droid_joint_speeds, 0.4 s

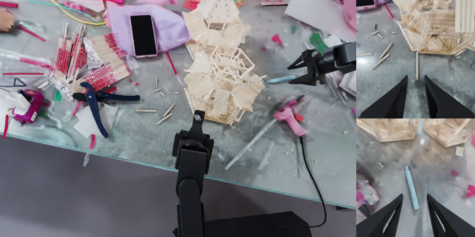R joints -57 14 42 -34 3 65 6, 600 -103 30, 21 60 -77, 98 -14 17, 51. L joints -2 -18 3 104 21 -13 -58, 408 261 26, 67 -18 -72, -26 -97 0, 35. Camera 152 368 699, 42 -9 -90, -10 -99 5

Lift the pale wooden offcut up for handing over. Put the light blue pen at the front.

[0.00, 0.00, 0.00, -0.01, 0.00, 0.00, 0.01, 0.50, 0.00, 0.00, 0.00, 0.00, 0.00, -0.01, 0.01, 0.65]
